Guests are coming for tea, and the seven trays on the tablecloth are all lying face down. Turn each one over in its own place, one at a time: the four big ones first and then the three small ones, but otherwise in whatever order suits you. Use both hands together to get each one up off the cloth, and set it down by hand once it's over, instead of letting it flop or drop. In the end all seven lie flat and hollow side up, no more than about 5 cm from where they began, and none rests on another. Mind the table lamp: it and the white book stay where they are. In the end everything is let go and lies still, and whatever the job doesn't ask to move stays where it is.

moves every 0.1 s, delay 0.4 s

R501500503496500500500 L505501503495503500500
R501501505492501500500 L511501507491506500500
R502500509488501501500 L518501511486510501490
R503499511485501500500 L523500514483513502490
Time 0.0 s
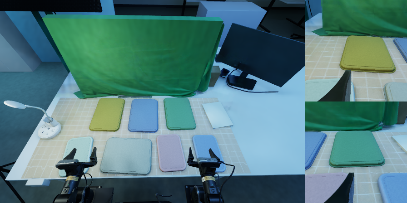C551 R567677312504521598600499496100 L414676309495517598600496505100

R504501513484502500493 L527502516482515502488
R505502515483502500493 L529503518481515502492
R505503517483502501493 L532505519481515503488
R506504518482502501500 L534505521482515503491
R506505520483502501494 L536506522483515504486
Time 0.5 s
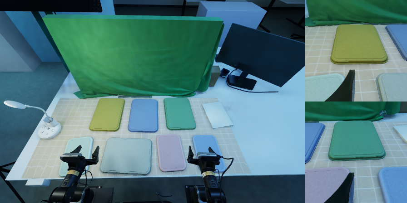C551 R568678315505537593600499495097 L421677313508536593600498492087

R505505520484501501500 L537506523484515505490
R504504515488501501500 L528504518488511504495
R504504515489501501495 L529505518490510504487
R504505517489501501495 L532507519490511503487
R505505519488500502500 L535507521489511503494
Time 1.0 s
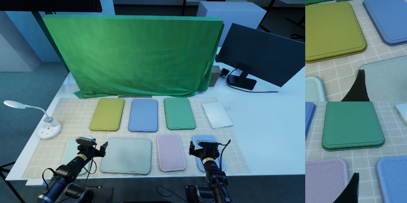C551 R570680322507558581600499492087 L434679322524559577596498471066

R505505520489500502493 L536507522490511504485
R505506521489500502493 L537507522491511503485
R505506522489500503500 L538508522492511503493
R504505516491500502500 L528505516494508502500
R504506518492500502493 L529506516495507501486
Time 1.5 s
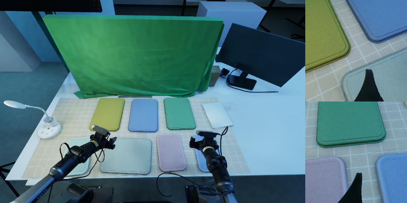C551 R571682329507570571600500491080 L446682331531572562590499457045

R504508521491500503493 L532508518495507501486
R506508526490499504500 L537509521494509501493
R504506519492499503500 L528506516496507501500
R504507520493499503492 L529506515496507501486
R505508522492499504492 L532507517496507501486
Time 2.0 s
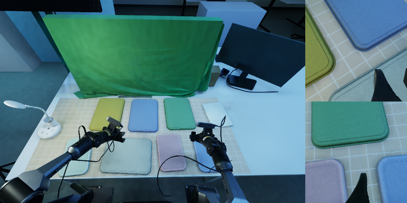C551 R573685338505579561599502490071 L459685339535578552585498447025

R506510527491499504495 L537509521496508501494
R504507520493498503500 L528507515497506500500
R504508520494498504492 L529507515498506499490
R504509522494498505493 L532508517498506499490
R505510526494498505500 L538509520498507499500
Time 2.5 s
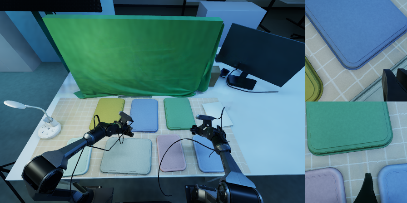C551 R575688347500585552599505490063 L471688348538581544579497438010

R504508519496498504500 L529507514498505500500
R504509520496498504500 L529508514498505499500
R504509522496497505500 L532508517499506499500
R505511526495497505500 L537510520499507498500
R504508519496497504500 L528508514499506499500
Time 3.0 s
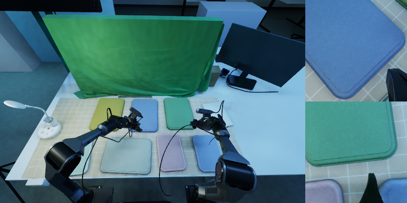C551 R577691357495589546599510492056 L483692356541582540574496432000

R503509519497497505500 L529508514500506498500
R504510522498497505500 L532508516500506498500
R505511526498496506500 L538509520501506497500
R503508519498497505500 L529508513500505498500
R503509519498496505500 L529508513500505497500
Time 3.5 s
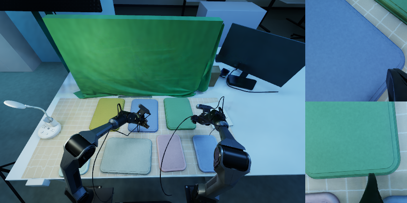C551 R579695366489590542599515494056 L494696364545582536568495427000

R503510521499496505500 L532509515501506497500
R504512525499495506500 L537509519502507496500
R503509518499496504500 L529507513501505497500
R503509518500496504500 L529508512502505496500
R503508518500496505500 L529508513503505496500
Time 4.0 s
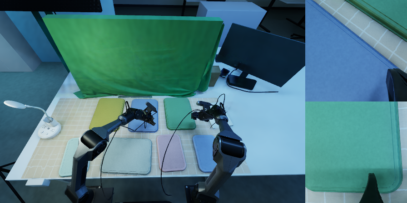C551 R580699375482590540598521497056 L506700373550579535563495423000

R503509519500496505500 L529507513503505496500
R502508516500496504500 L526506510502505496500
R501506512500496504500 L522505507502504497500
R501505510500497503500 L518504505502504497500
R501504508500497503500 L515503504501503497500
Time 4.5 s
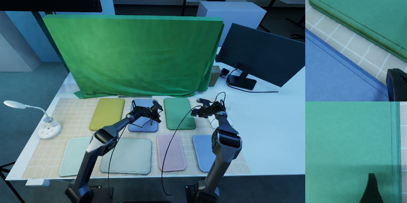C551 R582703385476589539597526501056 L517705381555575536558496418000

R500504506500498502500 L513502503501503497500
R500503505500498502500 L512501502501502497500
R500503505 L512501501501502498500
R500503505501498502500 L512500501501502498500
R501503505501498502500 L512500501501502498500
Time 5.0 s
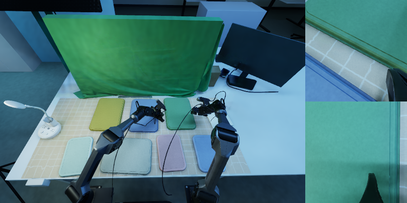C551 R583706389472588539596529504056 L523707384559573536554497416000

R500501503 L509500500
L506500498
L504499497
L504499497
L504498497
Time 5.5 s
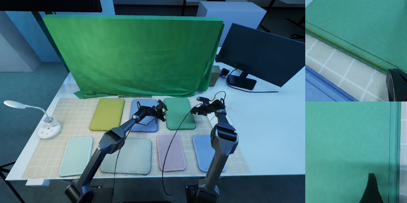C551 R584707391470587539595530505056 L526708386561571537553498415000

L504498497
L503499497
L502499498
hold
hold
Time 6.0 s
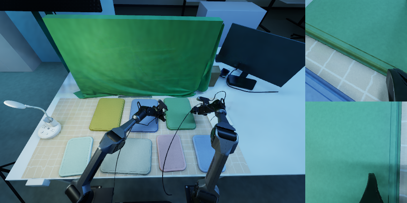C551 R583707391469587539595531506056 L526708386561571536553498415000

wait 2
R498515498496499501500 L497514495498500501500
R496528496493499501500 L495526490497500502500
R496527496493500501500 L495525491497500502500
R496522495494500501500 L496521496498499501500
R498517496495500500500 L497516500499499501500
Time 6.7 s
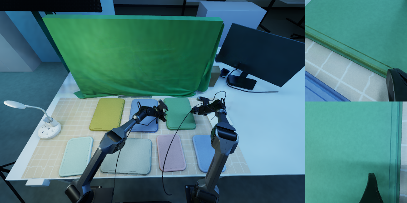C551 R583708391469587539595531506056 L526709385561571535552497415000

R498511497497500499500 L498512501
R498506498 L497510501
R499504498 L497506502
R498503498 L498505502
R498503498 L497505502
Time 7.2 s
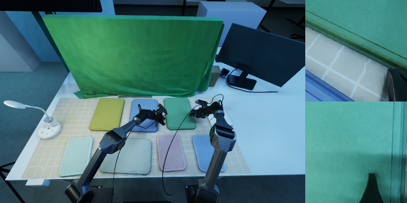C551 R583716390467588533594534504056 L525718382560574531551494414000

R495503498 L498505502
R491503497 L499505501
R487503497 L500505501
R485503496 L501504500
R486503496 L501504500
R488502497 L502504500
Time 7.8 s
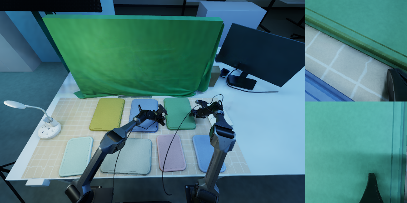C551 R582716390467589533594534504056 L525718382560574532552495415000

R489502497 L502504499
R490501497 L502504499
R488500497 L502504498
R488500496 L502504498
R488500496 L502504497
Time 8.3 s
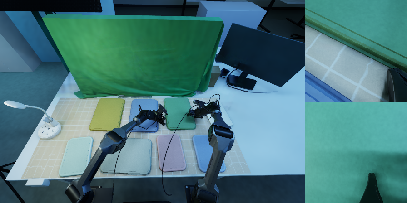C551 R578716389467589532594534504056 L526718383560573532552495415000

R489499497 L502504497
R489499497 L502504497
R489499497 L502504496
R490499497 L502504497
R490499497 L502504497
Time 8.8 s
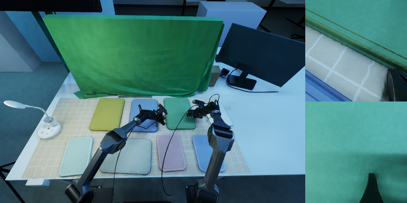C551 R578716390468589533595532503056 L526718383559573533553495415000

R491500497 L502503497
R491500498499498502500 L502503497
R492501498499498502500 L502503497
R492501498 L502503497
R492501498 L501503497
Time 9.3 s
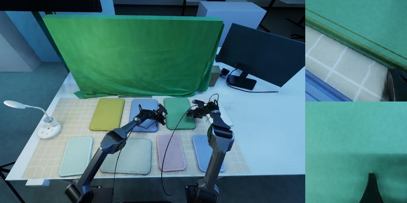C551 R578716390470590533595531503056 L526718383559574533553496415000

R493501498 L501503497
R493501498 L501503497
R493501498 L501503497
R493501498 L501503497
R493501498 L501503497
R493501498 L502503497
R493501498 L501503497
R493501498 L501503497
R490501498 L503503497
R487501498 L505503497
R484500498 L507502498
R485501498 L507502497
R485501498498498502500 L507503497
R486501498498498503500 L507504495
R486501498498498503500 L507503495
R486500498498498503500 L507504495
R486500498498498503500 L507504495
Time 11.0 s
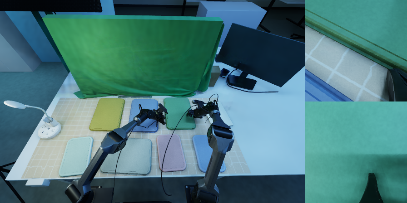C551 R577716390471590534595530503056 L526718384558574533553496415000

R486500498498498503500 L507504495
R486500498498498503500 L507504495
R486501498498498503500 L507504495
R486500498498498503500 L507504495
R486500498498498503500 L507503495
R486501498498498503500 L507504495
R486500498498498503500 L507504495
R486500498498498503500 L507504495
R485494499498498503500 L507503495
R484487501498498503500 L507503495
R484478500499499503500 L507504495
R484471500501499504500 L507504495
R483461500502499505500 L507504495
R482456499503499506500 L507504495
R481453498503499507490 L507502494
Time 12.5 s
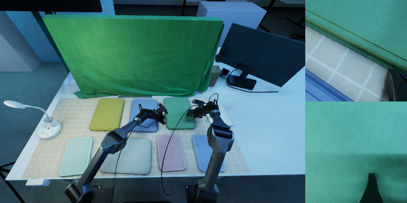C551 R577714390471590533595530502056 L525718384558574533553496415000

R480453498503500507490 L508502493
R482462498502500507494 L508502493
R479465497502501507489 L508500493
R478465497503501507490 L509499492
R479469497502501506494 L509498492
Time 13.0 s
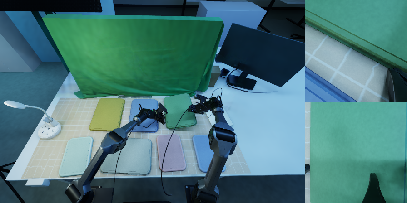C551 R575697390469587539594533503049 L525717385558574533553496415000

R477471497502501506489 L510498492502504498500
R480475498502502506490 L510497492504506498500
R483479499501502505495 L510497492505507498500
R490488500500502504500 L511495492504506497500
R494494501500502502491 L510495492504505497500
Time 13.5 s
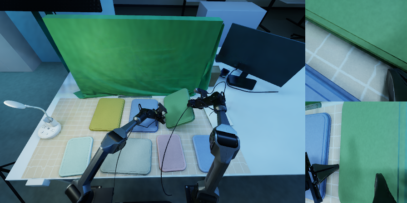C551 R567680389464582544592538505035 L524718385558574534554496416000

R497497501500503502491 L509495493503505497500
R498499502500503501495 L509495493503505498500
R501501502500503501500 L508495493502504498500
R505504503500503500500 L508495493502504498500
R507505504499504500500 L507495494502503498500
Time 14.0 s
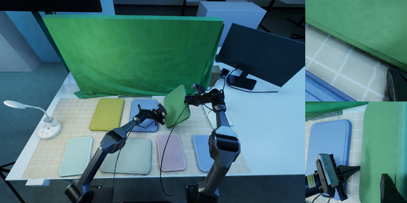C551 R558671388459578547590544506023 L525718385561572534548501412000

R508506504499504499500 L506494494502503498500
R509506504500504499500 L506494494501503499500
R511507505500504499500 L505494494501503499500
R514509505500504499500 L505495495
R516510506499505498500 L504495496
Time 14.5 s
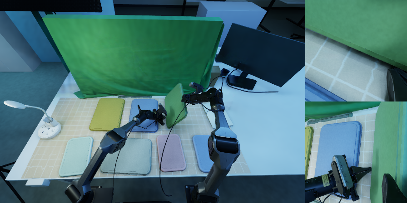C551 R553667387457576548589546507022 L526718385563570534545503411000

R517511506499505498500 L503495497
R518512506499505498500 L502495499
R519513506499504498500 L501496500
R519513506499504498500 L500496501
R517512506499504498500 L500495502
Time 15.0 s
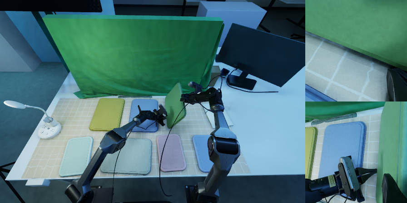C551 R551665387456575548588547508022 L527718383564570533544503410000

R513511505499503498500 L499496503
R508509503 L498496503
R504507502 L498496503
R500505501 L498497504
R498503500 L498497504
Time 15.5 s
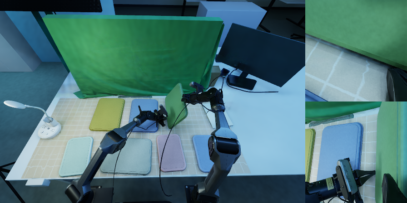C551 R555667387458576549589546505022 L528718382564570532543503410000

R497503500 L498497504
R497502499 L498497504
R497502499 L498497503
R497502499 L498498503
R497501499 L498498503
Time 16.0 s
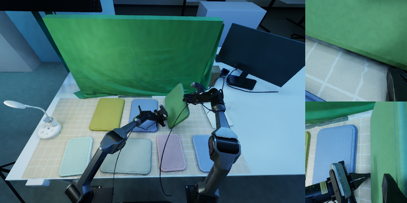C551 R556668388459576550589545503022 L528718382564570532542503409000

R497501499 L498498503
R497501499 L499498503
R497501499 L499498503
R497501499 L499498502
R497501499 L499498502
R497501499 L499499502
R497501499 L499499502
R497501498
R497501498
R491498498 L500499501501501499500
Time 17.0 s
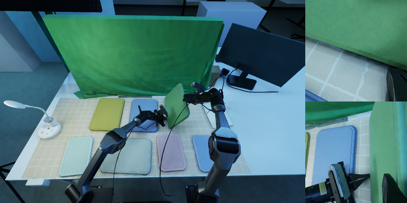C551 R556668389460576550589545503022 L528718382564570532542503409000

R486496498 L500499501503502499500
R479494498500499501493 L500499501504503499500
R475492497500499502493 L501499501504503499500
R471491496499499502491 L502499500505504499500
R469492495499499502494 L503498500506504499500
R473495496 L504498499505503499500
R479498496 L504497499503502499500
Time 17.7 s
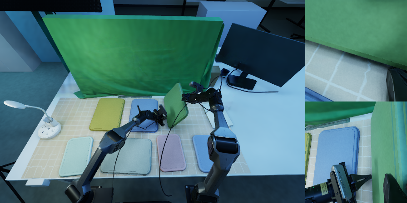C551 R552666389459575552589545505016 L527718383565569532540505409000

R486500497499501500500 L498485503506504498500
R491502497 L491474506509507497500
R496503498 L488462509512509497525
R501504498498502499500 L485456510513509497525
R504504498498502498500 L482464508511509499516
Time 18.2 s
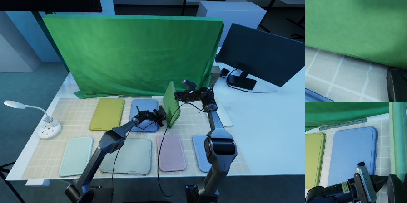C551 R539662388455573552587549507011 L526718383567567532536509407000

R507505499498502498500 L483474505510510500515
R508505499498502498500 L487480503510511500513
R509504499499502498500 L490482502510512500519
R509504499499503498500 L491481502511512499514
R509505499499503497500 L494480503512512499519
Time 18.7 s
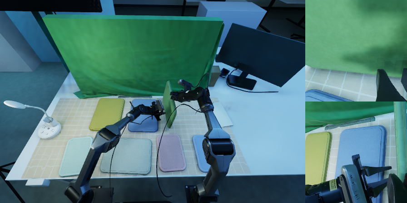C551 R534662388454572551586550507011 L522697388575555537527526407032

R509504499498503497500 L496479504514511498513
R510504499498502498500 L497480504515511498519
R511504499498502498500 L498481504515511498513
R508503499499502498500 L500486503512510499506
R504503500499502498500 L502492501509509499500
